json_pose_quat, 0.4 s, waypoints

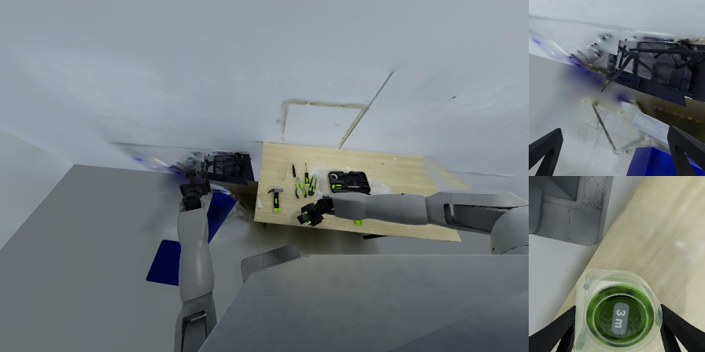R 290 -250 29, -5 24 -97, 98 21 0, 68. L 592 301 187, 77 11 -63, 1 -99 -16, 89. Base. Head -15 62. Camera 172 41 911, 45 -12 -88, -26 -97 0
{"right": {"position": [0.290, -0.250, 0.029], "rotation": [0.094, -0.625, -0.771, -0.079], "gripper": 0.068}, "left": {"position": [0.592, 0.301, 0.187], "rotation": [0.076, -0.903, 0.028, -0.423], "gripper": 0.089}, "base": [0.000, 0.000, 0.000], "head": [-0.264, 1.078]}

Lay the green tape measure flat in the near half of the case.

{"right": {"position": [0.280, -0.244, 0.050], "gripper": 0.028}, "left": {"position": [0.592, 0.301, 0.186], "rotation": [0.076, -0.903, 0.028, -0.422]}, "base": [0.000, 0.000, 0.001]}
